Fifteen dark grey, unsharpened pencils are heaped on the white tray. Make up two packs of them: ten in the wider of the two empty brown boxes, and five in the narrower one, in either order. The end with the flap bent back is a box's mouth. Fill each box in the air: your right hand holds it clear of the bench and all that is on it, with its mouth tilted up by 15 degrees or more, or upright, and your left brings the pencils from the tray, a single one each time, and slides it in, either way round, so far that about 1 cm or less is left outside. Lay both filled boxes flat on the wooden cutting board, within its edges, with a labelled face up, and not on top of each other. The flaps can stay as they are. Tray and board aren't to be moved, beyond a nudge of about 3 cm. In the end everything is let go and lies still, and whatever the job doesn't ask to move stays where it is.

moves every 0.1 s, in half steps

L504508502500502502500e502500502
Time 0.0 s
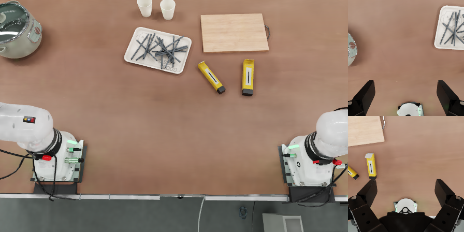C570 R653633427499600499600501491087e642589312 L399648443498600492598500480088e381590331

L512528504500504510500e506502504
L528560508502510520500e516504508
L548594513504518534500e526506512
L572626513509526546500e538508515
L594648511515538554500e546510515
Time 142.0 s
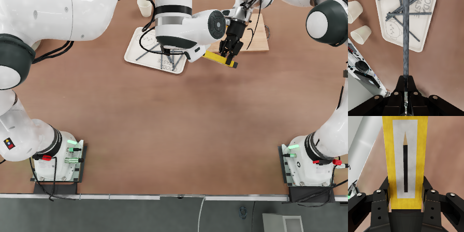C570 R555732397471549418456570557045e616627368 L487689397453575546479542412007e413597326

L538492521502512506494
L534500524502510504494
L532502524504508504494
L528502522504508504494
L528502522504508504494
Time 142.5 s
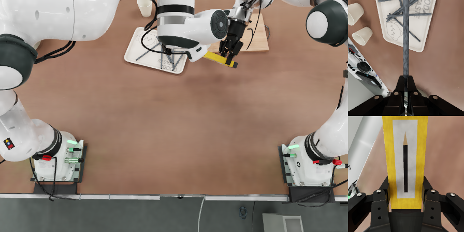C570 R555732397471549418456570557045e616627368 L488689397453575547478541412007e414598326

L528500522504508504493
L528500522504508504493
L524502516502506502494
L516504512
L508502508
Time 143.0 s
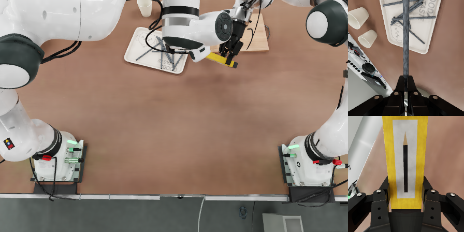C570 R555732397471549418456570557045e616627368 L491689400453573549474542413007e416599328

L500498504
L496496502
L494496500
L494498500
L494498498
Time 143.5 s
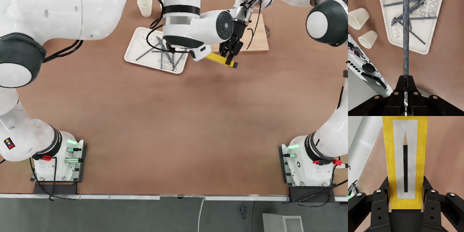C570 R555732397471549418456570557045e616627368 L492689400453574549474542413007e417600328

L496498498
L496498496
L496498496
L496498498
L496498498
L496498498
L498502498
L502506498
L512512500
L522518500
L530522500
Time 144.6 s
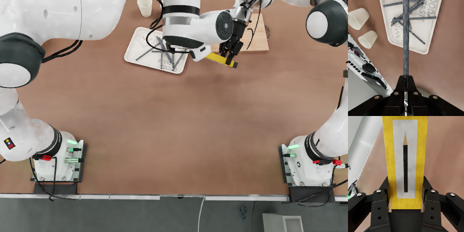C570 R555732397471549418456570557045e616627368 L492689400453574549474542413007e417600328

L538528501
L548532503
L554536507
L566540507
L572542507
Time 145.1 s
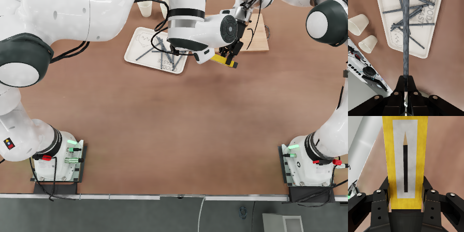C570 R555732397471549418456570557045e616627368 L497692400454574549472541413007e420603330

L586550509
L594554509
L600560509504494500494
L604566509504494500494
L582554507506494500493
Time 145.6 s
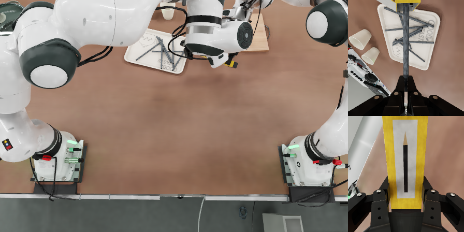C570 R555732397471549418456570557045e616627368 L510700400455575549471540413007e431613334

L578552507506494500494
L576550505506492500494
L572544503506492500494
L566544501506494500494
L552538499506494502516
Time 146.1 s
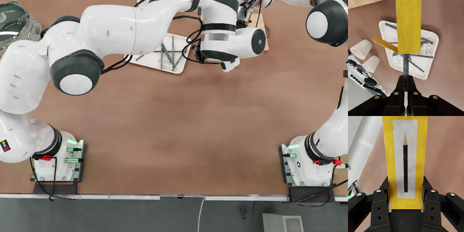C570 R555732397471549418456570557045e616627368 L521707400455575549473541413007e440624335

L540532499504496502516
L528522500504496502516
L520516500
L506504500
L496496498
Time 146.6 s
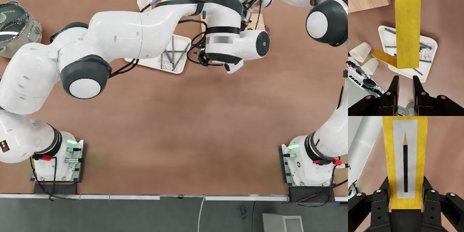C570 R555732397471549418456570557045e616627368 L523709400455575548474541412022e442628335

L478482496
L460468493
L440458493506494498500
L424456491504490494500
L422468491506482484500
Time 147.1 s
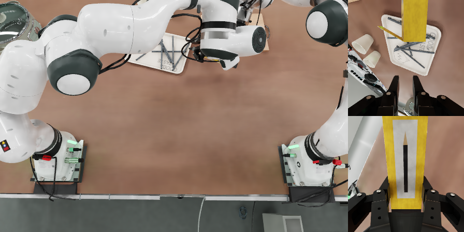C570 R555732397471549418456570557045e616627368 L517702401454573550475543413022e438621335

L426486489504476476500
L436516487502468470500
L446536487502462466500
L458550489501456462500
L466558490501454460500
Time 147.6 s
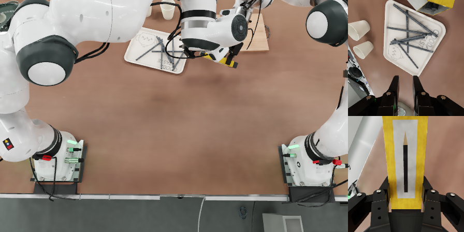C570 R555732397471549418456570557045e616627368 L507702402459579545499549413022e427610335

L470558492501452460500
L470554494501450462500
L470550496501450462500
L472548498499448462500
L472546498499448462500
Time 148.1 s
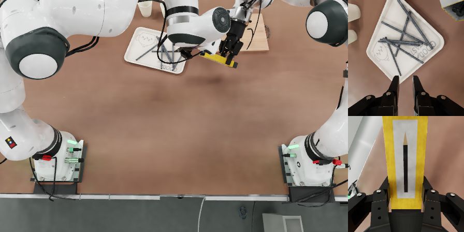C570 R555732397471549418456570557045e616627368 L502711404465586537534548419022e422607337

L472546498498448464500
L472546500496448464500
L472546500496446466500
L472546500494446466500
L472546500494444466500
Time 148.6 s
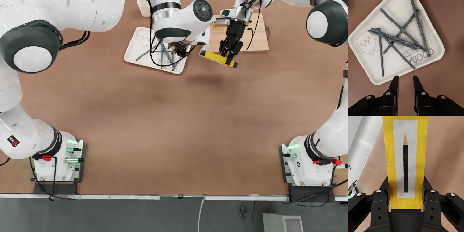C570 R555732397471549418456570557045e616627368 L497719407474593527564538433022e418605339

L472546502492444466500
L472546502492444468500
L472546504490444470500
L472546504490442470500
L474546506488442472500
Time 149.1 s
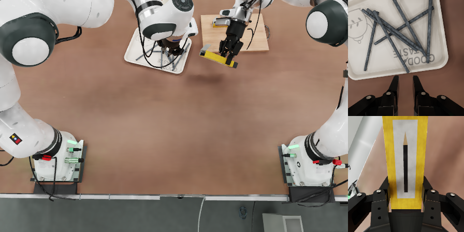C570 R555732397471549418456570557045e616627368 L491728409483597515586522455022e414604342

L474546508488442472500
L474546508488442474500
L476548510488442476500
L480552508488446478500
L486556508490450480500
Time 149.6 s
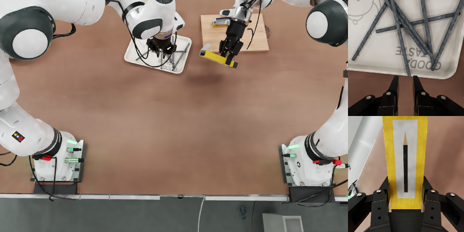C570 R555732397471549418456570557045e616627368 L484736411493600505598507481022e411604345

L494562508490458484500
L498570508492464486500
L506572508494472490500
L510568506496478492500
L512558506496484494500
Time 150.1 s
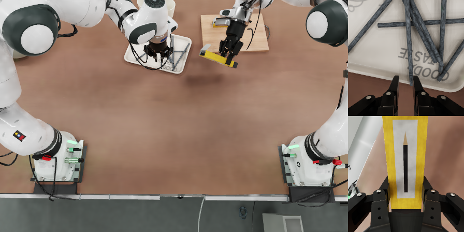C570 R555732397471549418456570557045e616627368 L482745411498600502600502494022e411607349

L514548506496486494500
L512540508498486494500
L512534510498486496500
L512532512498486496500
L512532512498488496500
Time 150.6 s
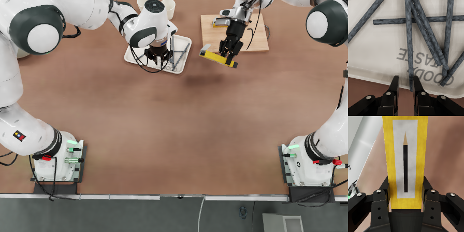C570 R555732397471549418456570557045e616627368 L482750411498600501600502495022e412609351

L514532512500488496500
L514530512500488496500
L514528512500488496500
L512524512500488498500
L512520514500488498500
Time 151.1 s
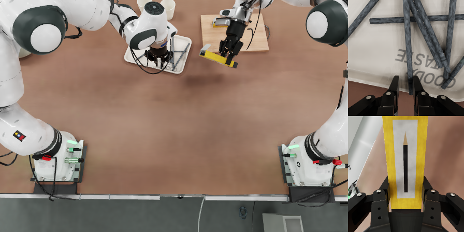C570 R555732397471549418456570557045e616627368 L482752411499600500600501495022e413610352

L512516514500488498500
L512516514500488498500
L512516514500488498500
L512516514500488498500
L512516512500490498500
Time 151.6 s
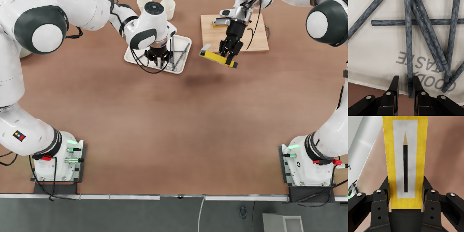C570 R555732397471549418456570557045e616627368 L482753412499600501600501498022e414611352

L512512506500494498500
L510508502
L506502498
L502496498
L498494500
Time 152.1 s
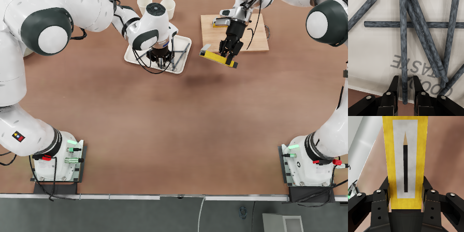C570 R555732397471549418456570557045e616627368 L484755412500600501600500500022e415613353

L496494500
L496496498
L496496498
L496496498
L496496498
L496496498
L496496498
L496496498500500500478
L496496498500500500478
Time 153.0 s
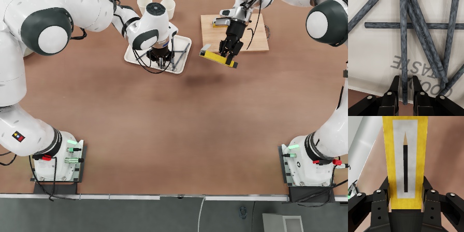C570 R555732397471549418456570557045e616627368 L484755413500600501600500500014e415613353

L496496498500500500480
L496496496498500500493
L496498496498500500493
L496498496498500500493
L496494496
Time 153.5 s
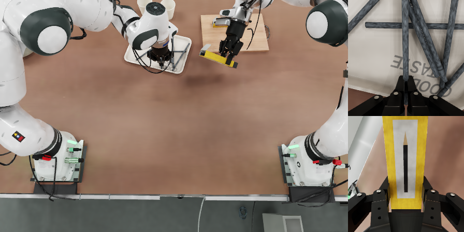C570 R555732397471549418456570557045e616627368 L484755413500600501600500501007e415612353

L496488498
L496470498500506502493
L498454496502508506493
L498438494506518510493
L500428490510526516493
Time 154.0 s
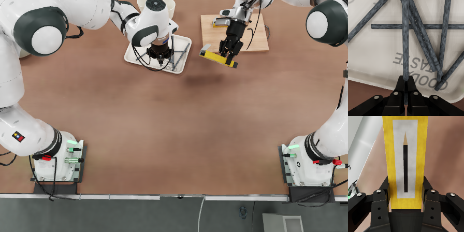C570 R555732397471549418456570557045e616627368 L484748412499600501600501498007e414609350

L502430488514538522493
L502434488518544526493
L502440490520546530493
L500446496522548532493
L498446500522548534493
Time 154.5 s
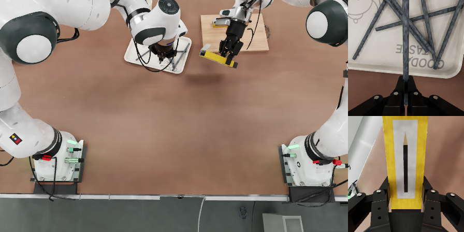C570 R555732397471549418456570557045e616627368 L485736408486598512595517474007e414604342

L500446504522548536493
L502444508520546536493
L506442512521546538493
L508440514519546538493
L510440516517546538493
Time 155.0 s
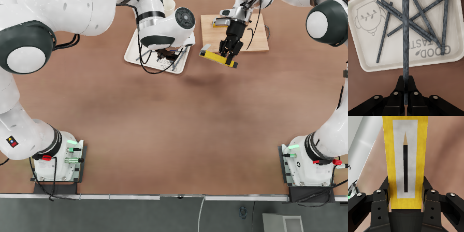C570 R555732397471549418456570557045e616627368 L484726405471592527579539453007e415602336

L512442516513546538493
L514440516510546536493
L516440516506548534493
L516440514502548532493
L518438512498550532493
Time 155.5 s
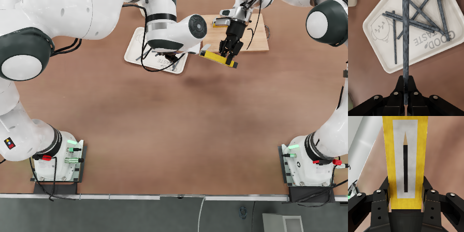C570 R555732397471549418456570557045e616627368 L485717403462585536554552434007e416601332

L518436510496550532493
L518434510494550532493
L520434510494550532493
L520436510492550532493
L520436508492550532493
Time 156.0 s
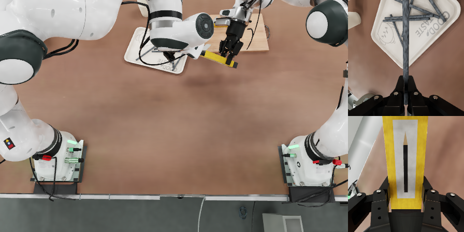C570 R555732397471549418456570557045e616627368 L485706401458582540522552417007e415599329

L520436508492548534493
L522434508492548534493
L526436510492546532493
L530436510494544532493
L538446511496538528493
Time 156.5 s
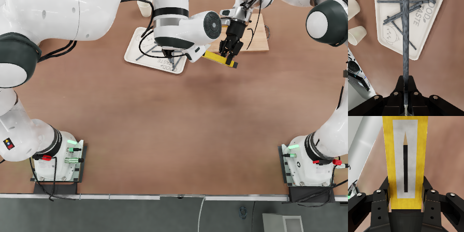C570 R555732397471549418456570557045e616627368 L487696399455578544489544411007e414598327

L544456513498532524493
L546472517502522516493
L546486521504516512493
L542498525506510508493
L536502526506508508493
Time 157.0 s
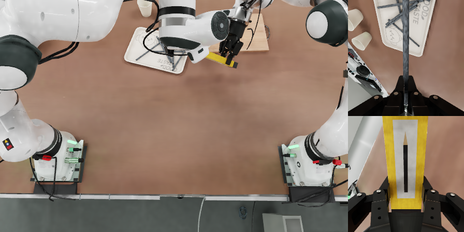C570 R555732397471549418456570557045e616627368 L490692397455576546477540411007e415598327

L532504526508506506493
L528502526508506506493
L526498524508504506493
L526498524508504506493
L526496524508504506493
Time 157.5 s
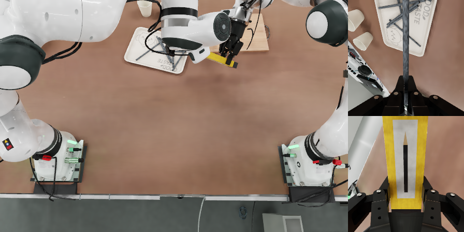C570 R555732397471549418456570557045e616627368 L491692399454575547476541412007e417600327

L524500520506504504493
L518502514
L510500508
L504496504
L498494500
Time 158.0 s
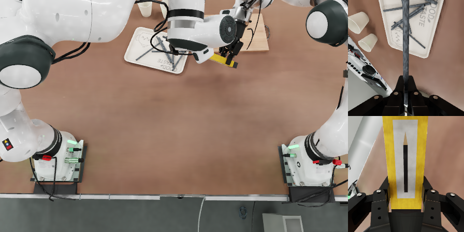C570 R555732397471549418456570557045e616627368 L495693401453573549474542413007e420602329

L496494498
L496496498
L496496498
L494496498
L494496498
L494496498
L494496498
L494498498
L494500498
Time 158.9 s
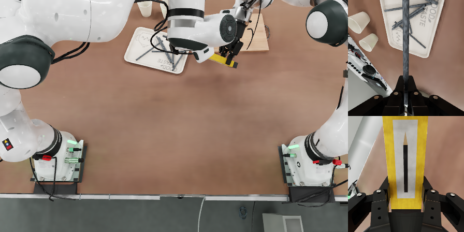C570 R555732397471549418456570557045e616627368 L495692401454573550474542413007e420602329

L494502498
L496502498
hold
hold
hold
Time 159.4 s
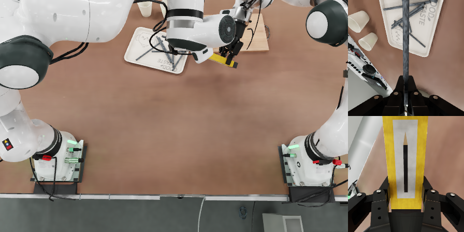C570 R555732397471549418456570557045e616627368 L494692401453573550474542413007e419601329

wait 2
L506504502
L508506502
L514512504500500496493
L522518504
L528522506
L532526506
L538530505
L544530505
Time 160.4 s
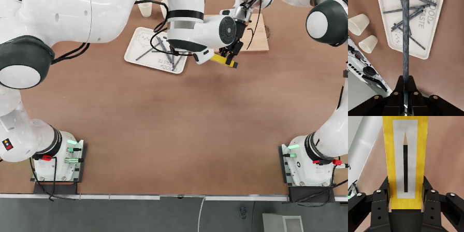C570 R555732397471549418456570557045e616627368 L496693400454574550473542413007e420602329

L550530505
L552530507
L558534509
L562536509
L572542511
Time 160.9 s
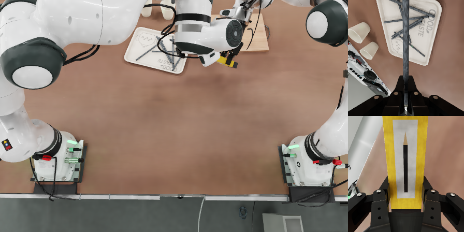C570 R555732397471549418456570557045e616627368 L502697400456575550472541413007e425607331

L578546511
L584552511502494500493
L588556509502494502493
L586556509504494502493
L582554509504494502493
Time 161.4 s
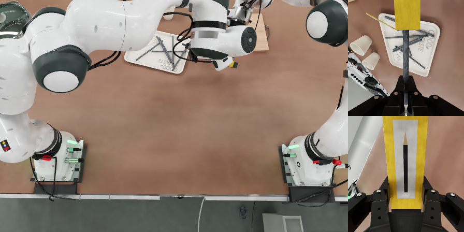C570 R555732397471549418456570557045e616627368 L515705400457575550472541413007e435617334

L570548507504494502493
L558542507502494502493
L542532507502494502514
L532524508502494502512
L520516506502496502512
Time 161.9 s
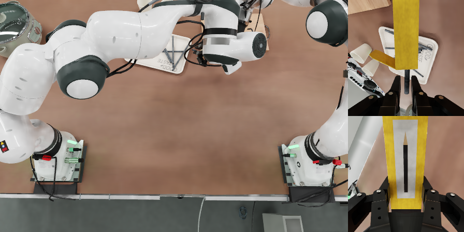C570 R555732397471549418456570557045e616627368 L523710400456575549473542413019e442627334

L512510506
L500502504
L492494502
L474482500
L458468499502496502500
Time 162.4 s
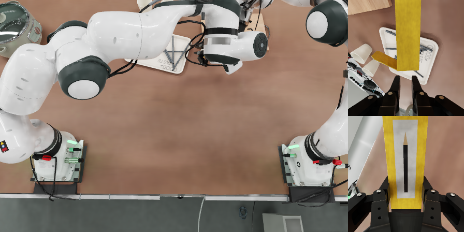C570 R555732397471549418456570557045e616627368 L523710400457575550474542413019e441626334

L442462497502492498500
L428460497502488494500
L428476499502480484500
L434496499500474476500
L448524501498468468500
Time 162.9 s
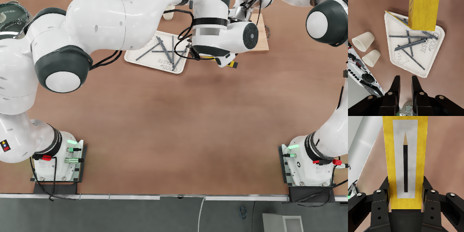C570 R555732397471549418456570557045e616627368 L514702403458576549482546413019e434616334

L460546503496462464500
L472560504495458460500
L480566506495454460500
L484566506493452458500
L486564508493452458500
